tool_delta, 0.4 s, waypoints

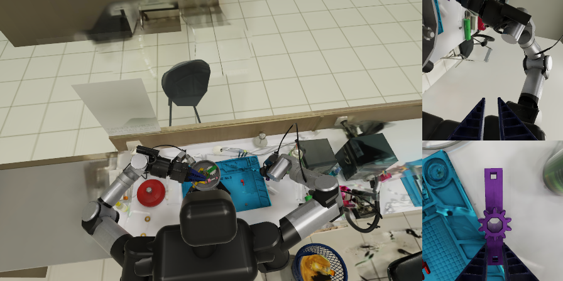R 291 1268 504, 1 95 30, 96 7 -26, 20. L -57 987 386, 96 24 -13, 26 -95 16, 19. Camera 1323, -2 86 51, 100 2 0

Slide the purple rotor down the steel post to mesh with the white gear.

R453461462524506506480 L500500499500500500499
